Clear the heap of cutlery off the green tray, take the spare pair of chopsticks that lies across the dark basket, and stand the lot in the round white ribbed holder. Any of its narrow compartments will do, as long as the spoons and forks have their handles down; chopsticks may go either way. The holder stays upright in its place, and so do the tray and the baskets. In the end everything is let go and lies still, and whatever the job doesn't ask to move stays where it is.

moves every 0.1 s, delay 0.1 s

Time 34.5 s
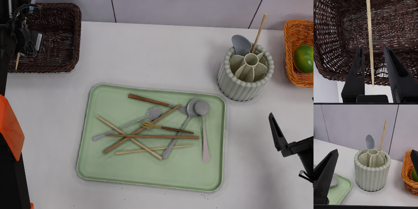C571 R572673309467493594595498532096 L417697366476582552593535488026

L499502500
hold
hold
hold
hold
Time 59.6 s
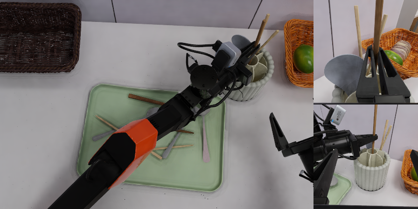C571 R572674309468493594595498532096 L563687354576491564563488423006

L500500500500500501513
L500499500500500500509
hold
hold
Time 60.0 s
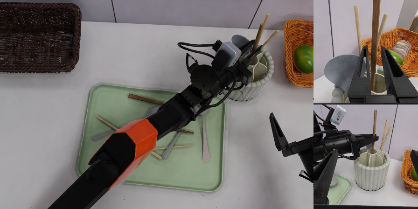C571 R572674309468493594595498532096 L563687354576492564563488423017

hold
L496498496
L492497493
L483491485
L475478477
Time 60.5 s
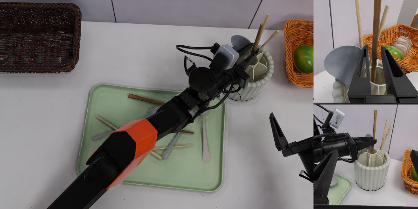C571 R572674309468493594595498532096 L562690352577494564563488423017

L465467469498500498500
L458459463495501497500
L459469465483500495500
L462480469472499494500
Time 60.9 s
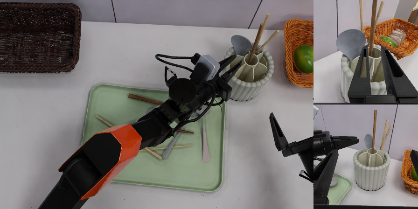C571 R572674309468493594595498532096 L549687342577501564563480425017

L468494476469496495500
L472501482469494496500
L476508485468493497500
L477513487468491498500
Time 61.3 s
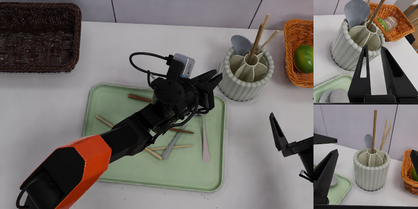C571 R572674309468493594595498532096 L537688334574527562565446446017

L479513488469489498500
L480513488470488498500
L480514488471485499500
L480516488471484500500
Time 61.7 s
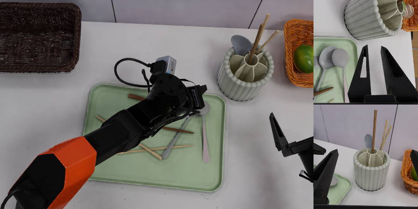C571 R572674309468493594595498532096 L529697329564554554570429488017

L480517488472483501500
L480518489472481502500
L481521489473479503500
L481524489474479505500
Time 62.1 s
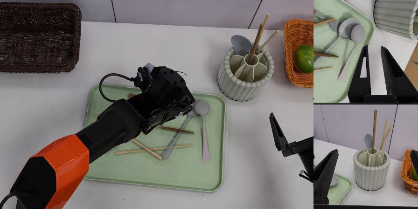C571 R572674309468493594595498532096 L520702324551575542567435536017

L481525489475478506500
L481524490475477507500
L481525489477476508500
L481526490478475509500
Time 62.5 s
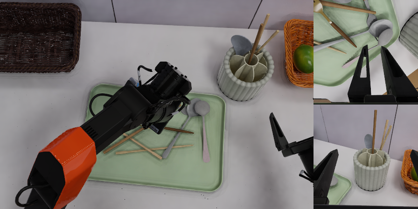C571 R572674309468493594595498532096 L512709319532591526552460576017

L482524489480477510500
L484522491483479510500
L489519494488486508500
L494517497492491506500
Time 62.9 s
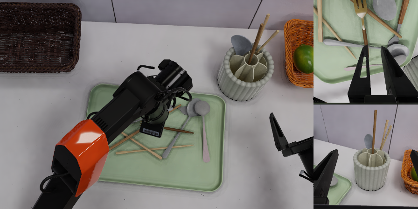C571 R572674309468493594595498532096 L504715314515598511527486595017

L498512499496495503500
L500508500
L499503500
hold
